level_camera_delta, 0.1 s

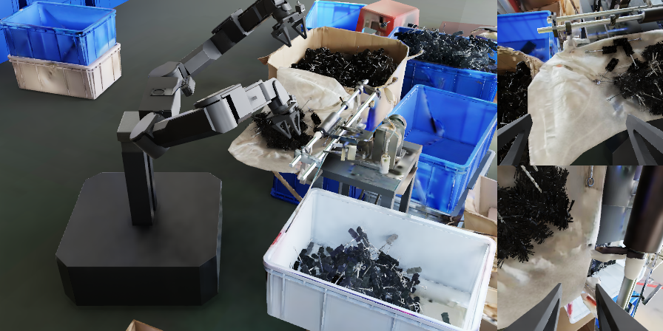R 149 989 1635, 49 84 -25, 76 -55 -36, 36. L 185 840 2079, 52 74 -42, -64 1 -77, 99. Base. Camera 1095, 0 56 83, 100 0 0

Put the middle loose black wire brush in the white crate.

R513499524502499501501 L500500500500500500499 B500500500
